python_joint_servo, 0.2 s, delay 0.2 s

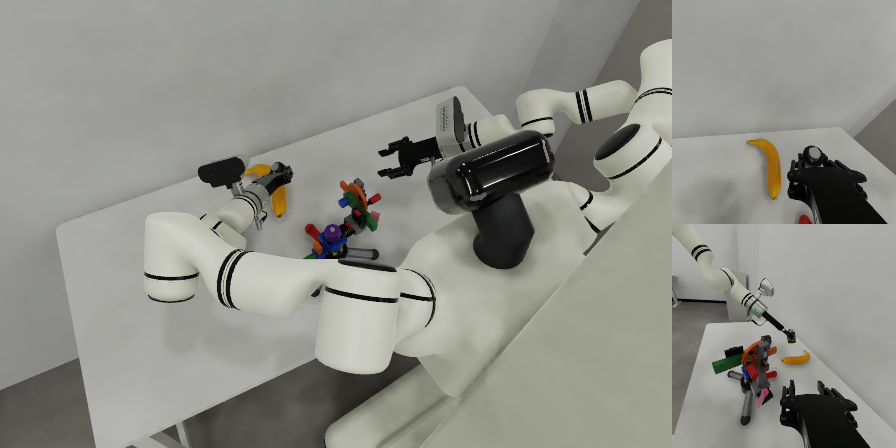R joints 36 59 -150 -107 34 2 24, 391 -97 218, 53 65 -54, 83 -54 15, 46. L joints -49 -75 169 68 123 -22 126, 505 115 184, 62 -62 -48, -48 -78 40, 35. Camera -176 348 1035, 48 -27 -83, -49 -87 0
right.servo_j([0.628, 1.022, -2.621, -1.875, 0.591, 0.042, 0.419])
right.gripper.move(0.046)
left.servo_j([-0.857, -1.304, 2.957, 1.179, 2.142, -0.385, 2.195])
left.gripper.move(0.035)

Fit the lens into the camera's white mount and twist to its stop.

right.servo_j([0.575, 1.075, -2.608, -1.775, 0.491, -0.173, 0.308])
right.gripper.move(0.047)
left.servo_j([-0.811, -1.277, 2.986, 1.180, 2.211, -0.653, 2.129])
left.gripper.move(0.000)
